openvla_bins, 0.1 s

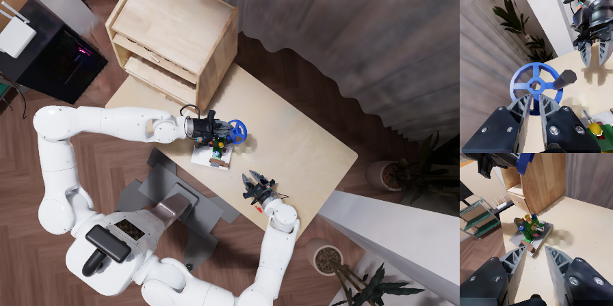R 78 96 1080, -51 -61 60, 86 -38 35, 31. L -1 -92 978, 90 0 43, -26 80 54, 12. Camera 1280, 0 -5 -100

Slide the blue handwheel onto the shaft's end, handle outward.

128 128 128 128 128 128 91 128 128 128 129 128 129 0
